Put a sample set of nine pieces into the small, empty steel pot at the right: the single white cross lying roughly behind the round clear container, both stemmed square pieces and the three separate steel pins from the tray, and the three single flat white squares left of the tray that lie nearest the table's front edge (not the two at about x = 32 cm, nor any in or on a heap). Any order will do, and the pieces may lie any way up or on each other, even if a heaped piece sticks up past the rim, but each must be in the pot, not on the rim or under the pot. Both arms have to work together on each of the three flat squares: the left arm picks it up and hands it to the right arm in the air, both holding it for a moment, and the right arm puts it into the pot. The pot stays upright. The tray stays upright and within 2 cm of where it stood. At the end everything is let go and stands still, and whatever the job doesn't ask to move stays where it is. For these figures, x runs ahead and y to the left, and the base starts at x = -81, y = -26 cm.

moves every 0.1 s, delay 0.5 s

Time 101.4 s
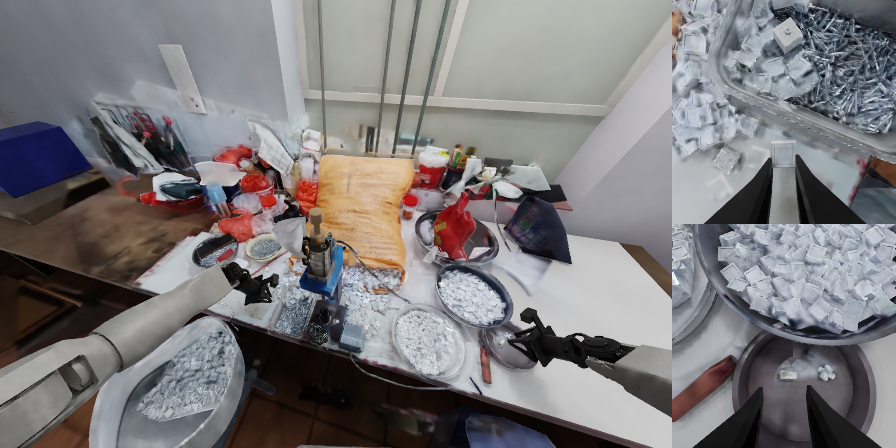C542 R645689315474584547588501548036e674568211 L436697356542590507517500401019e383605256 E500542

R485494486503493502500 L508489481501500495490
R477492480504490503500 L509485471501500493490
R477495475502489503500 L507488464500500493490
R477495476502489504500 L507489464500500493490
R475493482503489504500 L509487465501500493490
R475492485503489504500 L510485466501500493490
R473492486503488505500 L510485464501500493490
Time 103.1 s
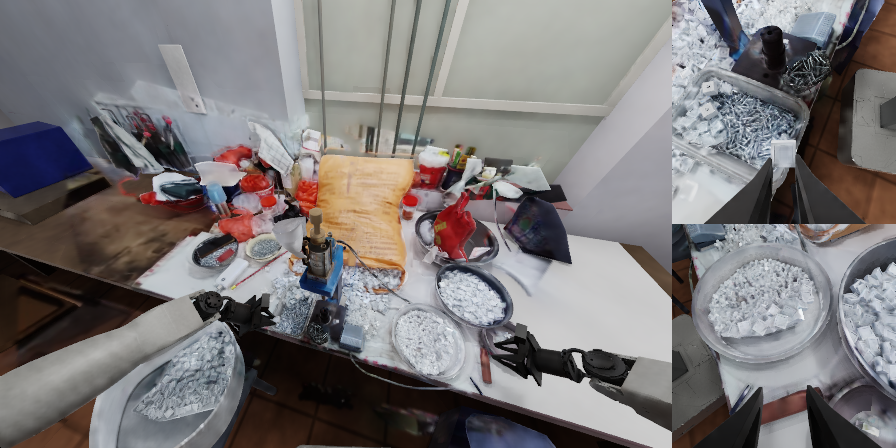C542 R617679303442571541561505579036e675563209 L450680324568573512517500401019e366591233 E500542

R475491499502491505500 L525496486500501495490e503508494
R470489500503488506500 L535495480500502493490
R478491502502492505500 L528499481499502495490
R479492501502493505500 L528499489500502496490
R476492499502491505500 L531499493500501497490
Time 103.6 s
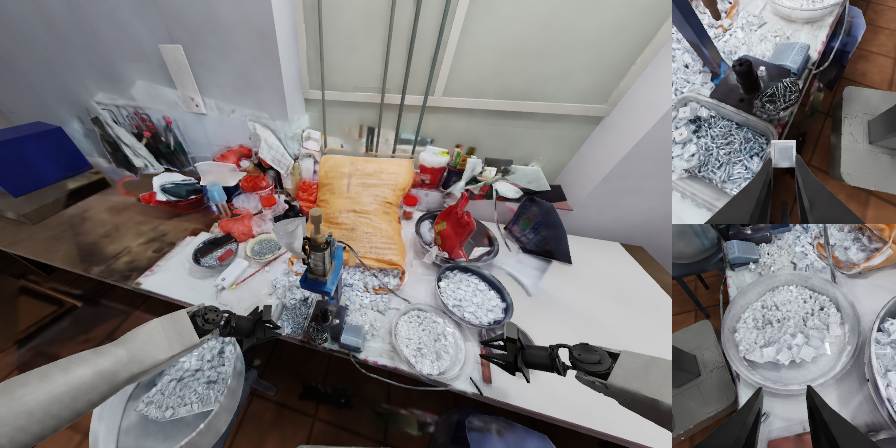C542 R606676303432565534549506587036e674567211 L458675316574566513518500402019e364588228 E500542

R471489500503489505500 L539498494501501496490
R479491503502493504500 L531498493500502496490
R478492501502492505500 L530499494500502497490
R475492499502490505500 L532500497500502497490
R471490501503489506500 L538501497501502497490
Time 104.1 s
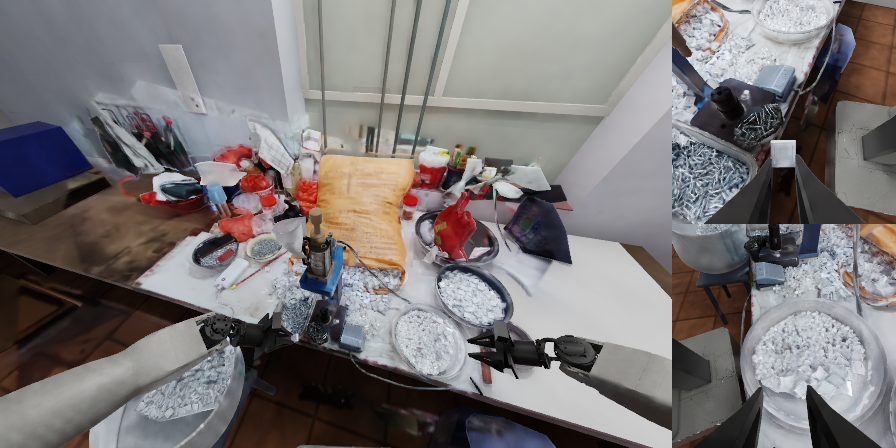C542 R595672302422558524535507594036e673573212 L470674311578561513517500401019e366592227 E500542

R479492502502493504500 L530500497500502497490
R477494501502493504500 L530500496500502497490e514521502
R471495498502491504500 L533499498501501497490e516523502
R465494500503489505500e487530508 L540500497501501497490
R473495501502493505500e489524505 L530501494499502497490
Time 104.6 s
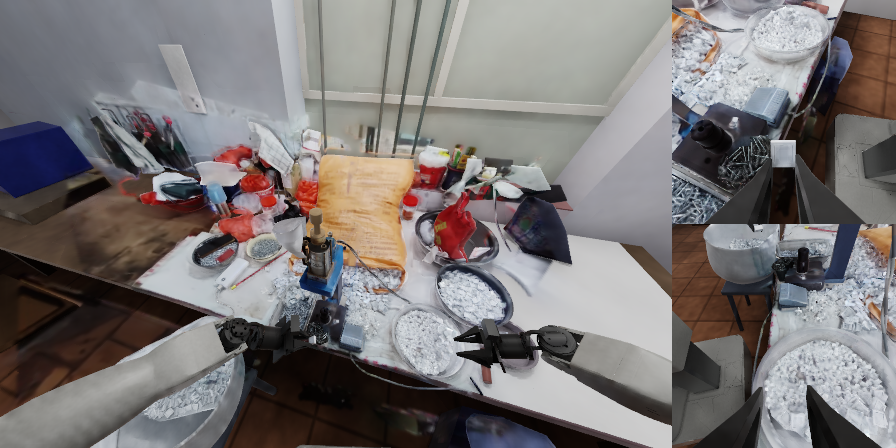C542 R583668303415551513519506598036e671580215 L486673309582556511514500401019e371600229 E500542

R472500499501495504500 L529500495500502497490
R470508491499494503500 L531500498500502497490
R464505495501493503500 L538500499501502497490
R472501497501495503500 L530498499501501497490
R475503498501497502500 L530500496500501497490
